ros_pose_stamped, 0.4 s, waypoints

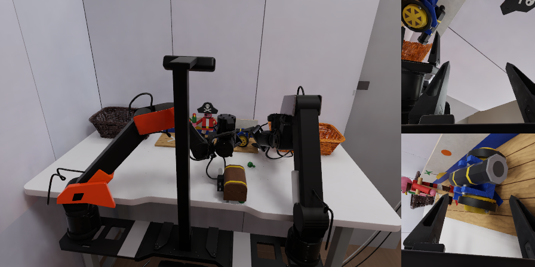R 460 -187 58, 74 58 -33, 7 -56 -83, 75. L 337 -102 151, 100 -4 -5, 6 64 76, 69. Camera -556 -117 520, 90 13 -41, 14 -99 1
right_pose: {position: {x: 0.4599, y: -0.1869, z: 0.0580}, orientation: {x: -0.799, y: 0.166, z: -0.375, w: 0.440}}
right_gripper: {position: 0.0750}
left_pose: {position: {x: 0.3371, y: -0.1016, z: 0.1515}, orientation: {x: 0.319, y: 0.649, z: 0.278, w: 0.632}}
left_gripper: {position: 0.0687}

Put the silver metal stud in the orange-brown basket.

right_pose: {position: {x: 0.4499, y: -0.1943, z: 0.0642}, orientation: {x: -0.799, y: 0.162, z: -0.377, w: 0.439}}
right_gripper: {position: 0.0754}
left_pose: {position: {x: 0.3371, y: -0.1015, z: 0.1513}, orientation: {x: 0.319, y: 0.649, z: 0.278, w: 0.632}}
left_gripper: {position: 0.0690}
